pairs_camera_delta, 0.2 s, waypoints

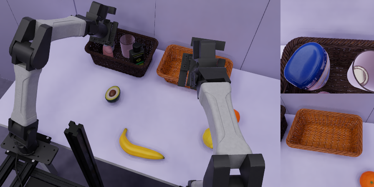R 185 -29 918, 15 -16 97, 98 17 -12, 74. L -148 -219 1240, 22 -10 97, 95 26 -18, 56. Camera 982, -1 -59 -81

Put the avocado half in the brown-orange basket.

R: position x=-69 y=+7 z=+40 rotation rx=-3.6 ry=+0.6 rz=+2.7 | L: position x=+1 y=-11 z=-14 rotation rx=+0.7 ry=+0.5 rz=-0.3 grip=+1
